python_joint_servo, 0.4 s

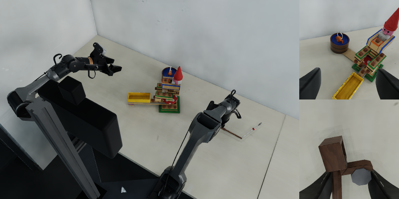R joints -9 127 -96 8 60 -103, 447 -345 45, 8 8 -99, 100 -1 8, 42. L joints -16 54 -57 -13 38 9, 280 181 349, 78 -37 -50, -39 -92 8, 64. Camera -346 -411 1176, 51 33 -79, 53 -85 -1
right.servo_j([-0.153, 2.216, -1.673, 0.136, 1.046, -1.794])
right.gripper.move(0.042)
left.servo_j([-0.276, 0.948, -0.987, -0.227, 0.667, 0.161])
left.gripper.move(0.064)

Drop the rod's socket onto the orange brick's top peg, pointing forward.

right.servo_j([-0.154, 2.213, -1.681, 0.126, 1.055, -1.780])
right.gripper.move(0.000)
